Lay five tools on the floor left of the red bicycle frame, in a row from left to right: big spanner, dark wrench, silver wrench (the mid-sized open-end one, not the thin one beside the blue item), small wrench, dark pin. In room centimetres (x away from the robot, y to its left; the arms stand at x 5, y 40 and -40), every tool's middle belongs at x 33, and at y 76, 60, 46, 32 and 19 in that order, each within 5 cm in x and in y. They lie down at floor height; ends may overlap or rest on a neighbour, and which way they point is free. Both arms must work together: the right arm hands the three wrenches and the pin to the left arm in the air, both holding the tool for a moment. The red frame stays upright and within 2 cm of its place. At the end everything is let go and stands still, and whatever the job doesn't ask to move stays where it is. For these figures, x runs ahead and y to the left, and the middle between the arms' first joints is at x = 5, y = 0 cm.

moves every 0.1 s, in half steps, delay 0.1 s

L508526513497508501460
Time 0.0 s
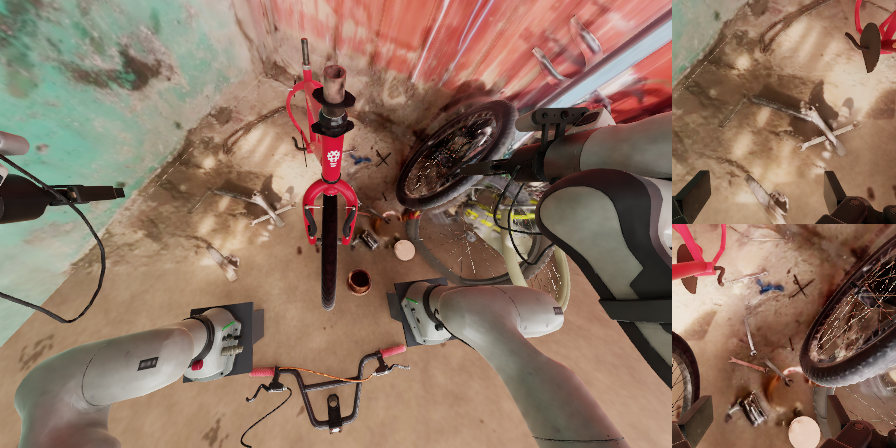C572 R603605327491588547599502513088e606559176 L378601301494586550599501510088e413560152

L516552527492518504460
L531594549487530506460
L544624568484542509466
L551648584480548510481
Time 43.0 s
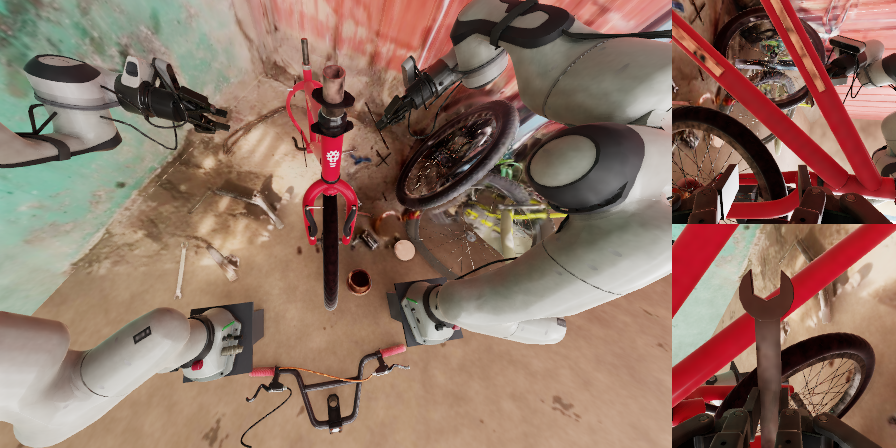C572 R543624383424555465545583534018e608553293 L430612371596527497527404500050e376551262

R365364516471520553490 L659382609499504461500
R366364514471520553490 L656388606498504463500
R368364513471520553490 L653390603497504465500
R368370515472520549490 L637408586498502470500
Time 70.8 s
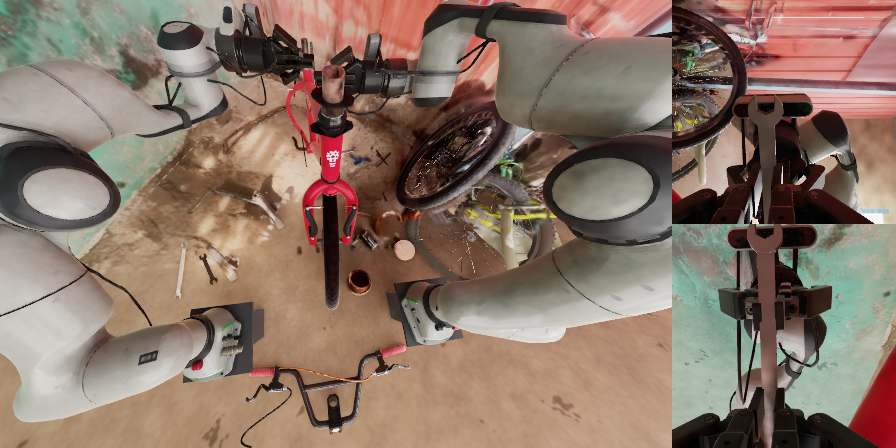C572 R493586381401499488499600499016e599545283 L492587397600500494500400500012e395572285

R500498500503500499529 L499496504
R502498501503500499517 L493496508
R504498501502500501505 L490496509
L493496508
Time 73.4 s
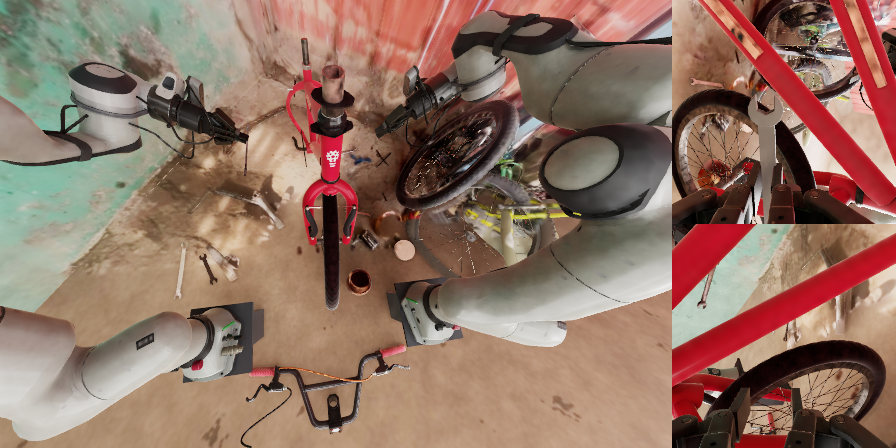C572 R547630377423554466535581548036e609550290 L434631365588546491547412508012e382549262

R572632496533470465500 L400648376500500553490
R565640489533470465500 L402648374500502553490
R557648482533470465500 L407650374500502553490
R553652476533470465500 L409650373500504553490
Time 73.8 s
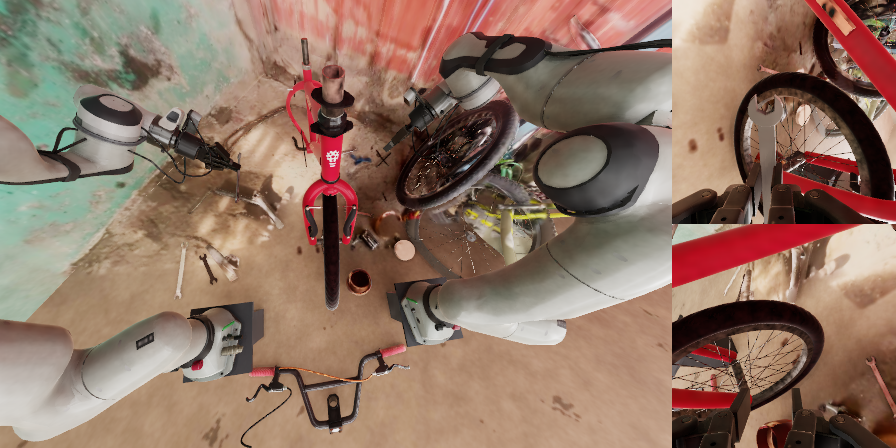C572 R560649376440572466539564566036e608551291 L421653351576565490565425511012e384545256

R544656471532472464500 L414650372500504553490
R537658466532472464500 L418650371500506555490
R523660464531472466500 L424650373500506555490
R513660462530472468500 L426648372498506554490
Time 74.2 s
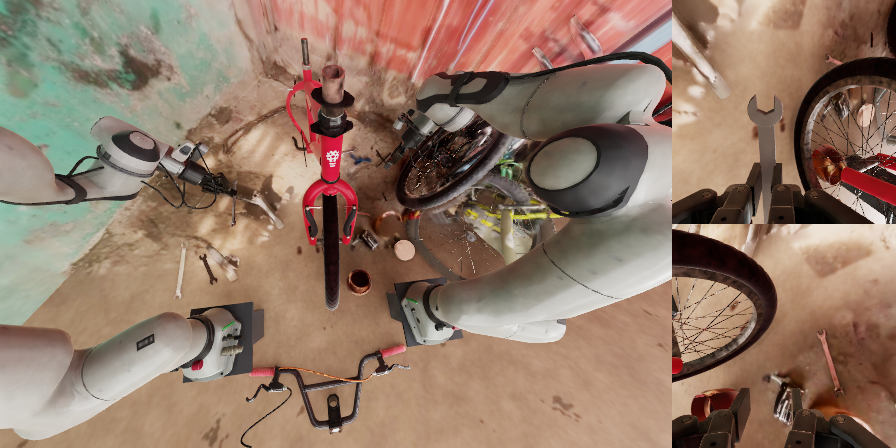C572 R567672374458587472538544581036e605551292 L409677337558581489581443512012e386543255

R499662460528474469500 L428646373496504554490
R491662461525476471500 L429648377496504554490
R482662460525478473500 L430652380494504553490
R480662461525478473500 L433654383495504551490
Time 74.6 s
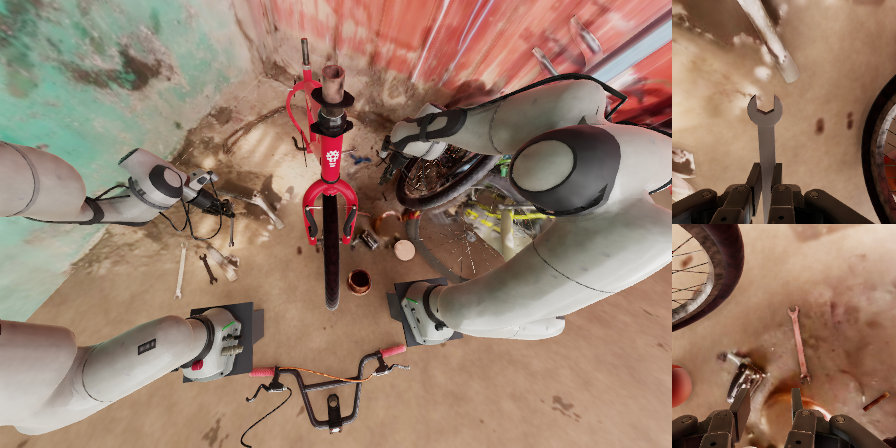C572 R567696369475595481531526591036e600554294 L399700322535593487593466513012e388545258

R479662463523480472500 L439660390494506547490
R478662465523482472500 L444662395495506543490
R479662469522484474500 L453668409496506535490
R482664472521486476500 L461674418498506529490
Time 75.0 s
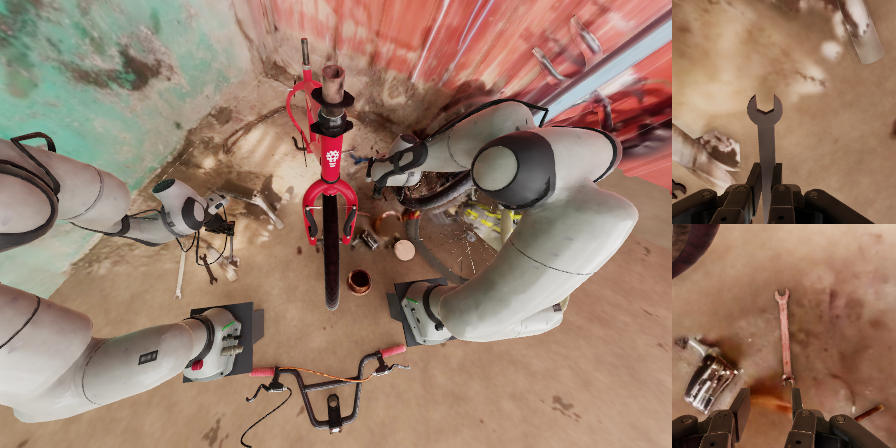C572 R563720363489599491522511597036e591563301 L390724308513598484598489514012e390555270

R490652481516490480500 L474672436499506521490
R497642490512494485500 L482668455500506513490
R504614506507500492500 L488642473500506506490
R507592515504502495500 L489616483501506503490
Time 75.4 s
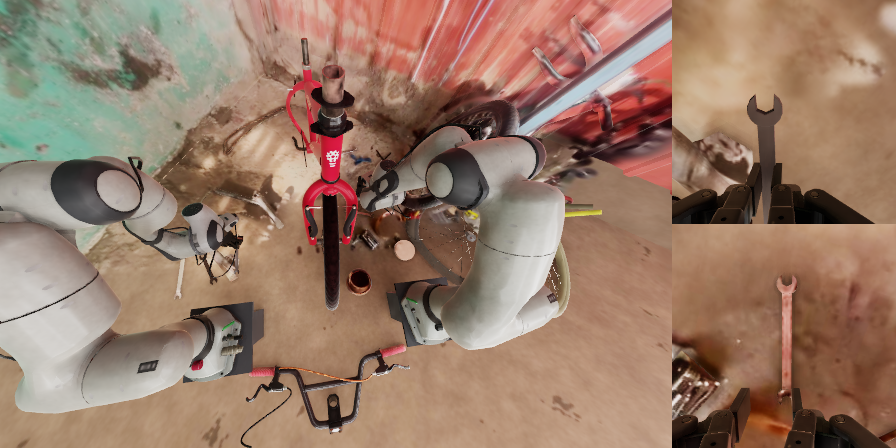C572 R559742358498600498516503599036e580576307 L388749298504598482599499514012e393575286

R510558519503504497500 L488568492
R510530519 L489528494
R508510513 L491498497
R507502509 L491484495
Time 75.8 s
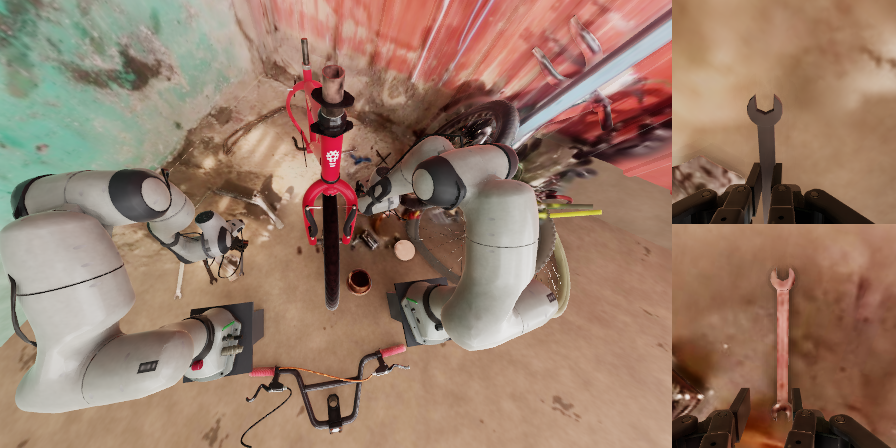C572 R560751359499600498516502599036e578585311 L388763298503598482599499514012e392589291

R509500505 L491480490
R508500503 L492480487
R506502500 L493480485
L495480483
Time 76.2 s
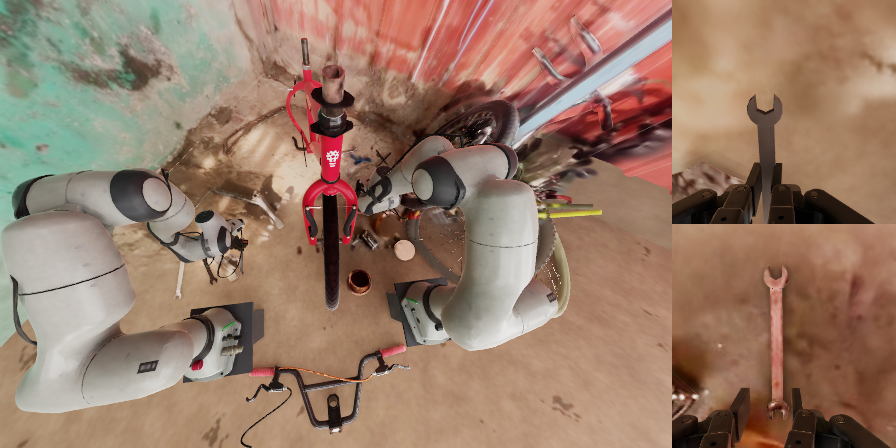C572 R560751360499600499517501598036e578585311 L387763299503598483599499512012e392589292

L499482485
R499502496 L501486490
R499502496 L501492496
hold
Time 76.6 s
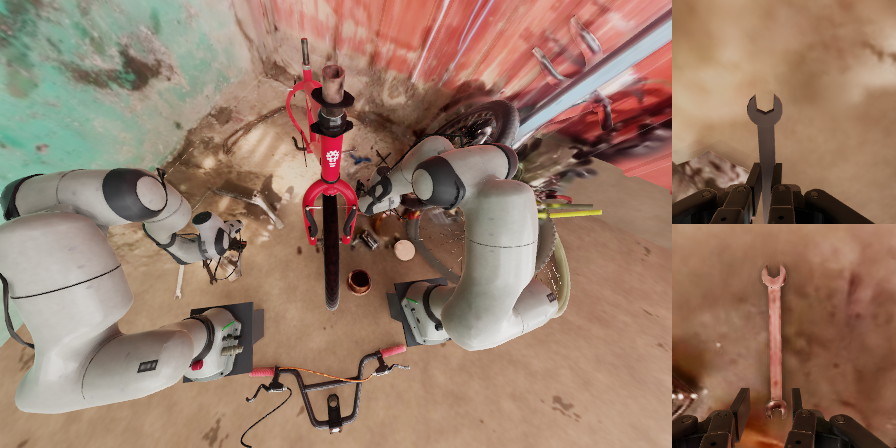C572 R561751361499600499518501598036e578585311 L386760296502598483599499511012e391587291

L501502503
L501506503
L501506503
L501506503
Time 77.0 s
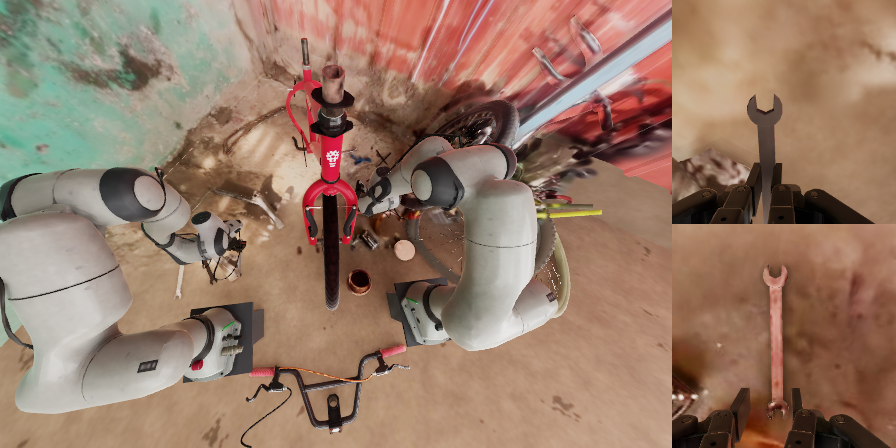C572 R560751360499600500518501598036e577586311 L386760296502599483599499511012e391587291

L501506503
L501506503
L501506503
L501506503
L501506503
R499512504 L501522503
R497524508 L501538503
R497548509 L501552503
R497570516 L501562503
R496592518 L502562505
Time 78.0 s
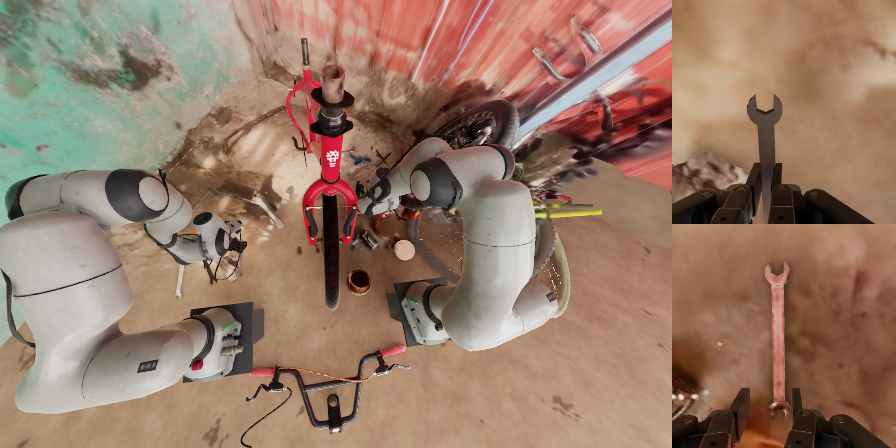C572 R561752360500600499518501598036e577587311 L386762296503598482599499511012e391588291

R496608518 L502558505
R496600518 L502546507
R496588518 L502536507
R495566520 L502526507
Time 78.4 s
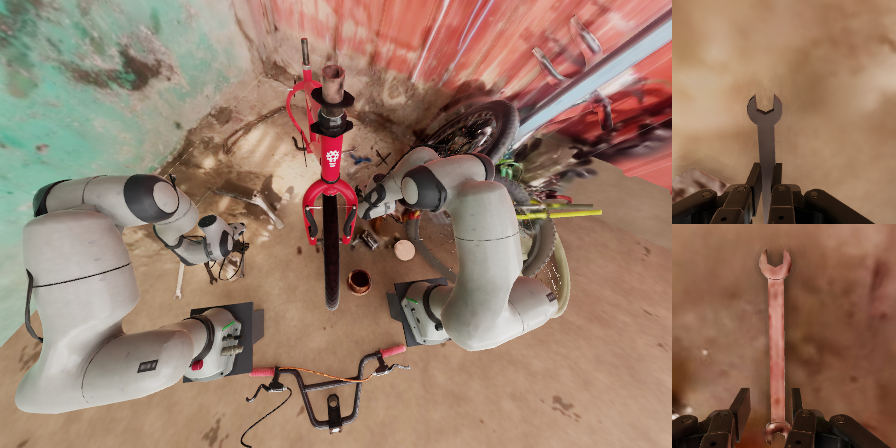C572 R561766359500600499518501598036e576598314 L386770296502598482599500511012e391596293

R495546520 L502520507
R493530519 L500514506
R494522517 L501512504
R495518513 L501510504
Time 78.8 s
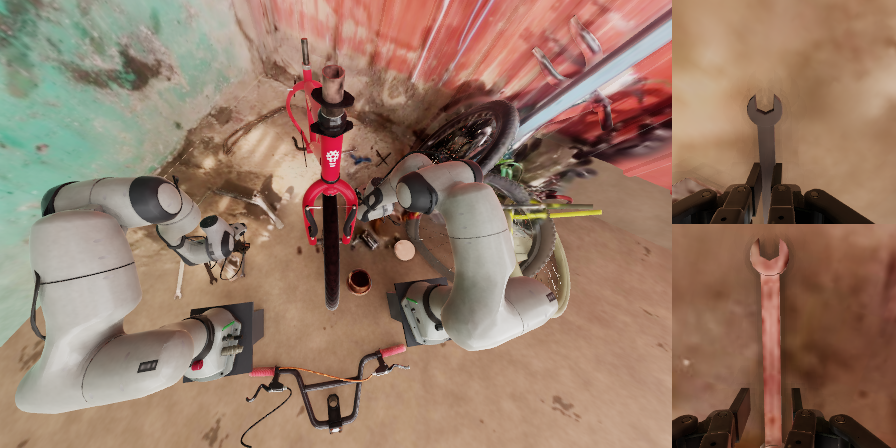C572 R561772360500600499518501598036e576605315 L386772296502598482599500511012e391598293

R497516509 L501508503
R497514508 L501508503500500500516
R498512506 L501508503500500500516
R498510506 L501484503500500500516
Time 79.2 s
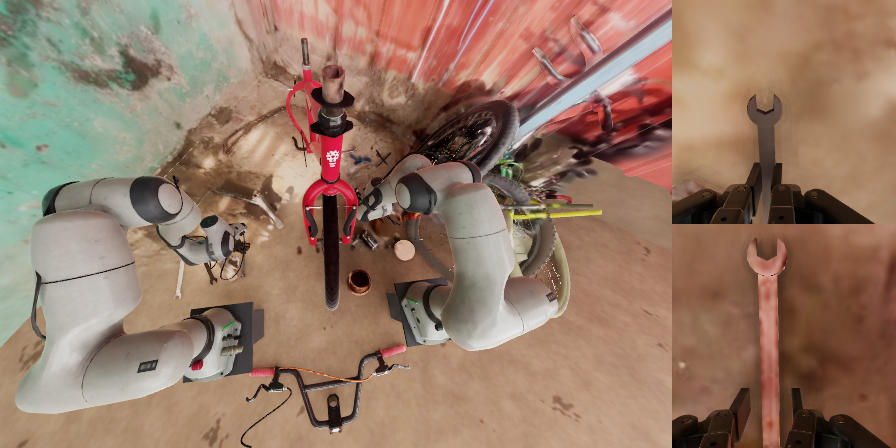C572 R561773360500600499518501598036e576606315 L386772296502598482599500511016e391598293

R498510506 L502460501500500500507
R499510504 L500420506
R499510504 L500382511
R499508502 L500352511
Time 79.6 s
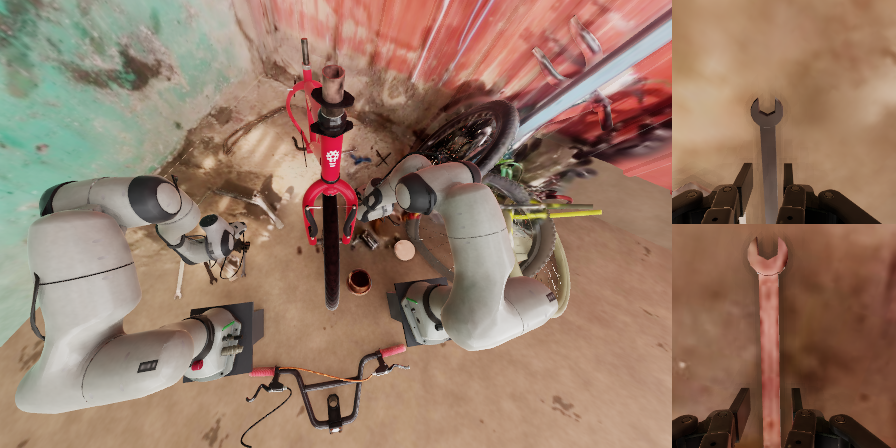C572 R561773360500600499518501598036e576606315 L386770298502599484599500511028e391596293

R499508502 L502336507
R499508502 L502348501
R499508504 L500368494
R499506504 L502410484
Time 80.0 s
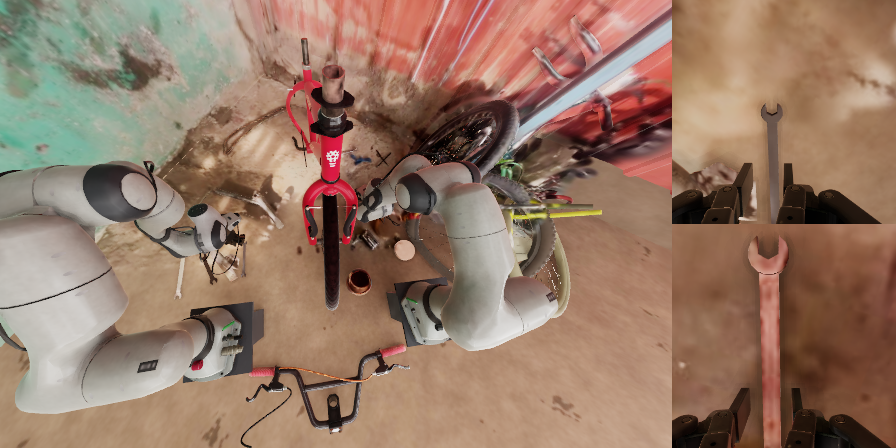C572 R561774360500600499518501598036e576607315 L386752304503599485599499511028e391580288

R499506504 L500444477
R499506504 L500470475495500502500
R500504506 L499484474495500502500
R501504504 L499486478
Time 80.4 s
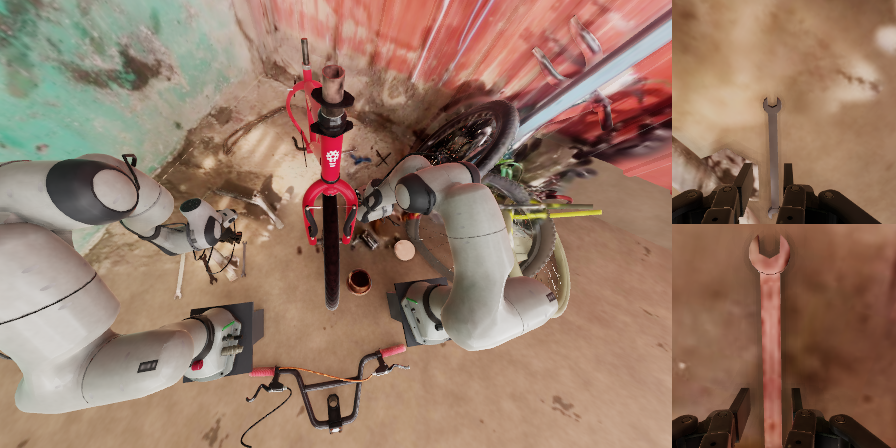C572 R561774360500600499517501598036e576607315 L386745304503599485599498512028e392572284

R501502504 L498486482
L498484487
L501484492
L501486496
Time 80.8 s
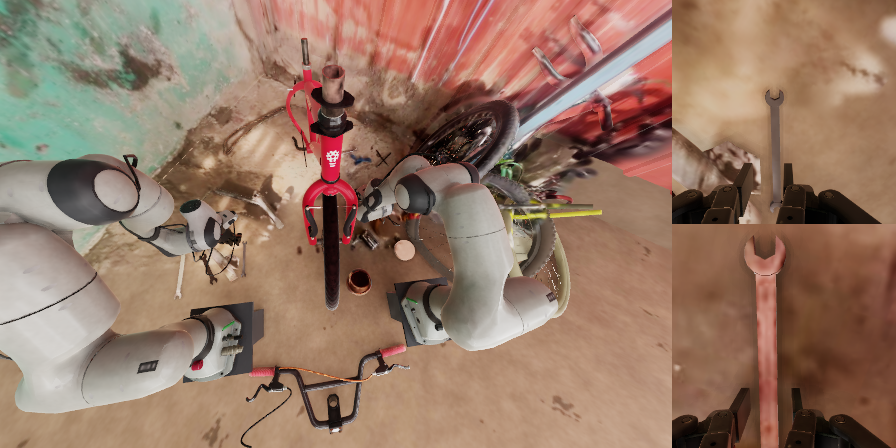C572 R561774361500600500518500598036e576608315 L386744302503599483599499512028e393571284

L502490501
L500496500
hold
L498504499
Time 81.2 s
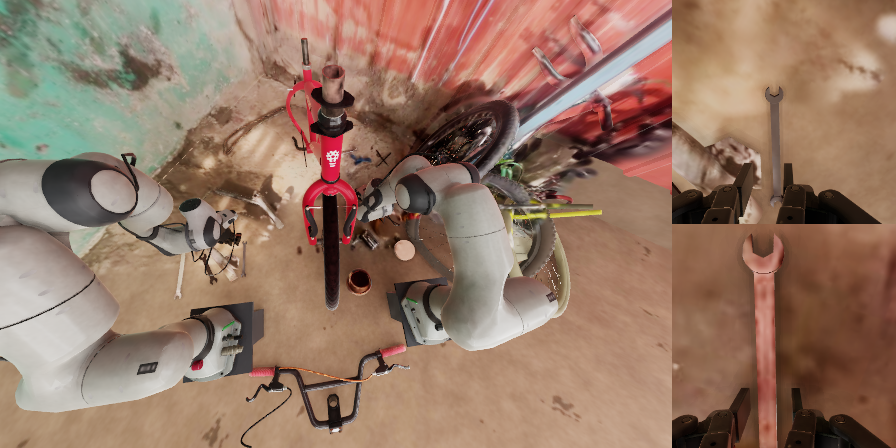C572 R561774361500600500518500598036e576608315 L386742302502598483599500511028e394569283

R497500497 L498506499
R497500497 L499506502
R497500497 L499504502
R497500497 L499504502
L499504502
L499504502
L499504502
R497498497500500500464 L508482513500500494522
R497496497500498500464 L517460525501500485522
R497494497500498500464 L528424546502500475522
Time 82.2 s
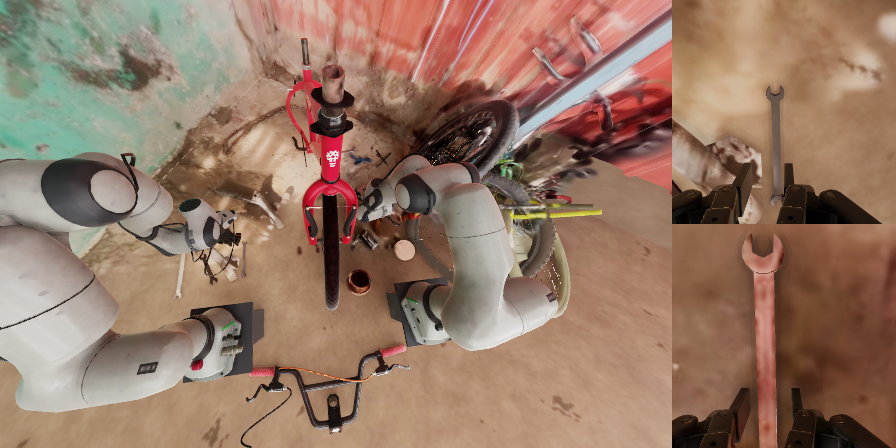C572 R561774361500600500518500598029e576608315 L386742301503598482599499512035e393568282

R502490494498500499478 L537390564505500468509
R504490495501500498486 L539362577507502462500
R504490495501500498486 L540346580508502460500
R504460495501500498486 L544342579508502458500
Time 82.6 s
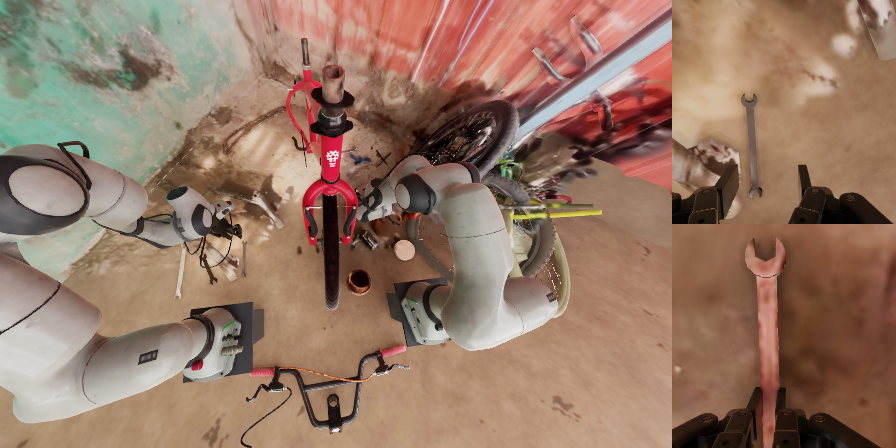C572 R560774361499600500517500598014e576607315 L392730309517597483598485512050e385560274

R504430495 L549346579508500458500
R505378498498500499490 L554350581509500457500
R505332498 L556354583509502457500
R513292498492504504490 L557354586511502457500
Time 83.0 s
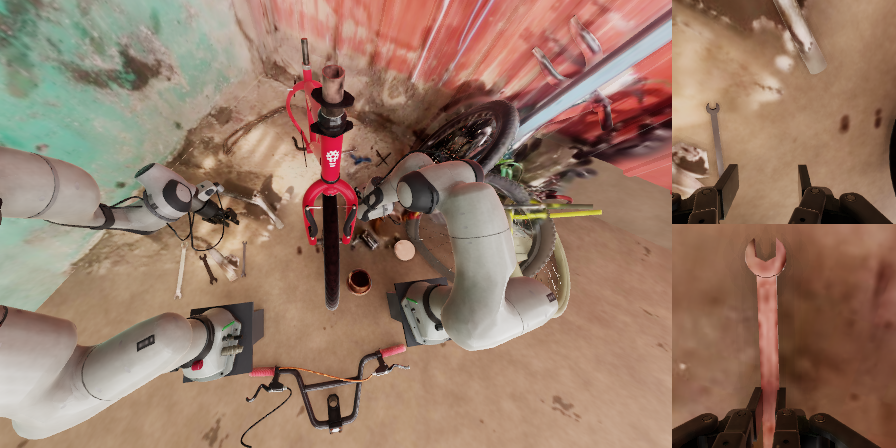C572 R560769362499600501517500599014e577602314 L398707319536592485593466513050e381549261

R520270497487508508490 L555354590512500455500
R529262497482514515490 L555354590512500455500
R538266501479514518490 L557352592512500455500
R541274504477514522490 L556352594512500455500
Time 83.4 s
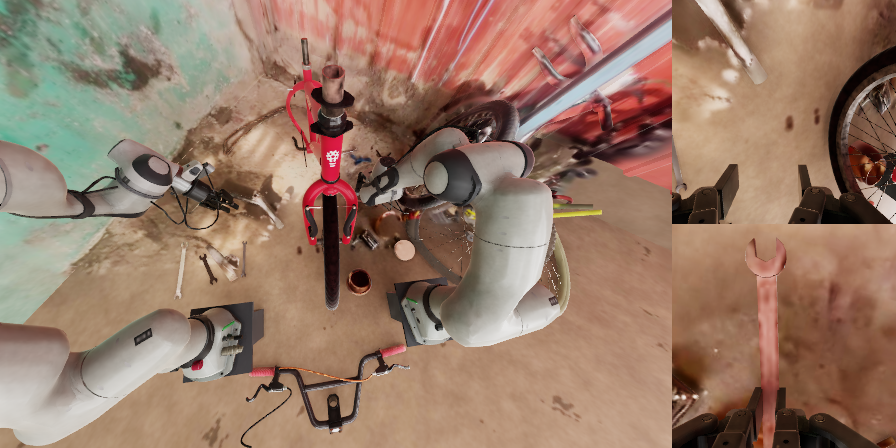C572 R560740366495600495522506597014e585579310 L405687329553583486585448512050e381545255

R538282505477516524490 L560352595513500456500
R527290507478518526490 L562352596513500456500
R518296509478518526490 L563352597513500456500
R506298513477518528490 L565352597514500454500
